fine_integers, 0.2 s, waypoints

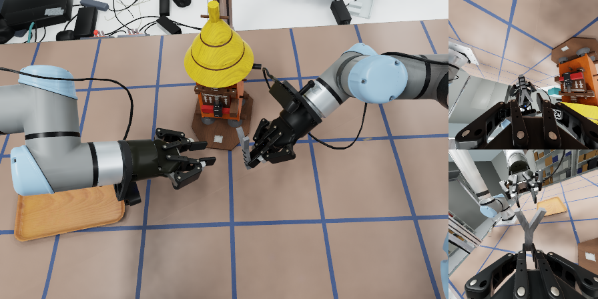R 423 -57 185, -48 75 -46, 87 33 -37, 16. L 413 42 255, 28 -82 -50, 90 40 -15, 42. Camera 166 -19 798, 42 4 -91, -3 -100 -5
42262,-5727,18458,-13573,-15640,-3573,1567,41266,4229,25505,11209,19034,-8363,4223

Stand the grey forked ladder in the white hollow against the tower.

42293,-4068,18777,-12857,-15686,-4401,0,41331,4244,25527,11144,19039,-8389,4216
